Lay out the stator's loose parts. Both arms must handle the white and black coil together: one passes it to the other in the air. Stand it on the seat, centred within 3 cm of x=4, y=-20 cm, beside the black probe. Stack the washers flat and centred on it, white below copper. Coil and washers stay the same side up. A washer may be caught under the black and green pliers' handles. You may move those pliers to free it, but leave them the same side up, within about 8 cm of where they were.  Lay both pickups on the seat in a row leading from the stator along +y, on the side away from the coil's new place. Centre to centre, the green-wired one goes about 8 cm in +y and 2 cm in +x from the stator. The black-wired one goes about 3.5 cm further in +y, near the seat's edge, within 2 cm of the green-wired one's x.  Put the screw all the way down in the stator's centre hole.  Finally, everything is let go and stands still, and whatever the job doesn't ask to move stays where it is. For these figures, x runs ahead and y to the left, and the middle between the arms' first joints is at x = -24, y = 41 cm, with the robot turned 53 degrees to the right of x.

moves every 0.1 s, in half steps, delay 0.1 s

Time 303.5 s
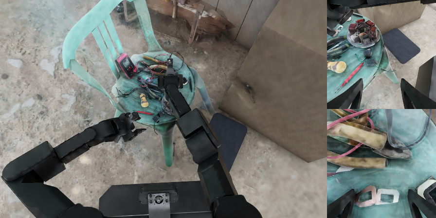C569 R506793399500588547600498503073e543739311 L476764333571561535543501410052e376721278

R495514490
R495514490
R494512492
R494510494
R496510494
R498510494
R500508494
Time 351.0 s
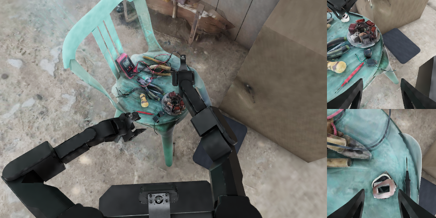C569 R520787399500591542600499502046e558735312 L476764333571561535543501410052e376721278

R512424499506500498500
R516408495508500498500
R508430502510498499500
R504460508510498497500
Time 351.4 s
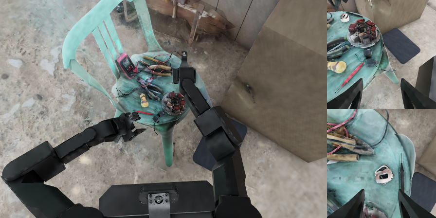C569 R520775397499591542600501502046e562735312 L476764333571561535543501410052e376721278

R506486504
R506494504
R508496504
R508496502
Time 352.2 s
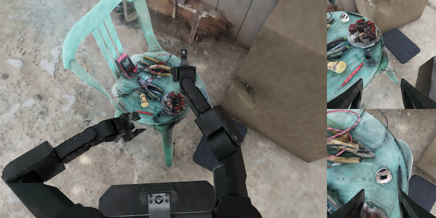C569 R521773397500590544600499502046e563734312 L476764333571561535543501410052e376721278

R502496502
hold
hold
hold
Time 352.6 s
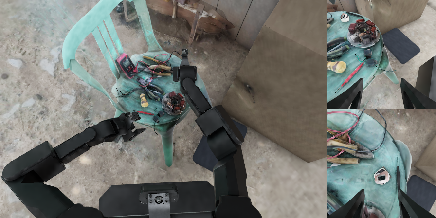C569 R521772398500590544600499502046e563734312 L476764333571561535543501410052e376721278

hold
hold
hold
hold
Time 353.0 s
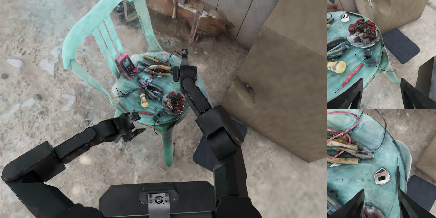C569 R521772398500590544600499502046e563734312 L476764333571561535543501410052e376721278

hold
hold
hold
hold
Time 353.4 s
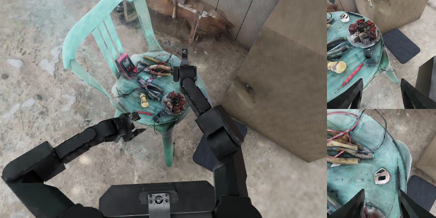C569 R521772398500590545600499502046e563734312 L476764333571561535543501410052e376721278

hold
hold
hold
hold
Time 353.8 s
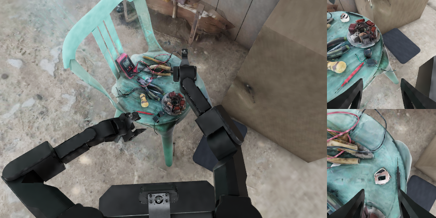C569 R521772398500590545600499502046e563734312 L476764333571561535543501410052e376721278

done
